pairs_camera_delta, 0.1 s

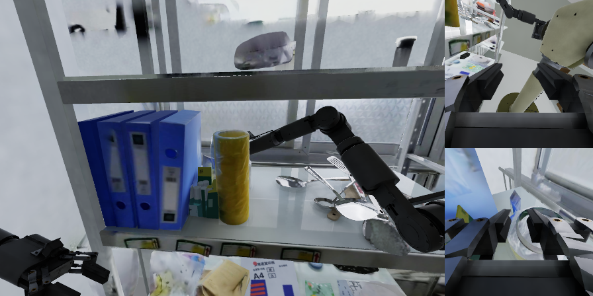R 33 28 712, -68 31 67, 61 -27 75, 26. L -255 267 369, 95 25 -20, -20 -4 -98, 54. Base. Camera 403, -2 -95 -32

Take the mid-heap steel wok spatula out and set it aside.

R: position x=+10 y=-19 z=-8 rotation rx=+1.9 ry=+0.0 rz=+1.5 grip=+2 | L: position x=+0 y=+0 z=+0 rotation rx=-0.1 ry=+0.1 rz=+0.0 grip=+1 | base forward=+0 left=+0 turn_left=+0.0
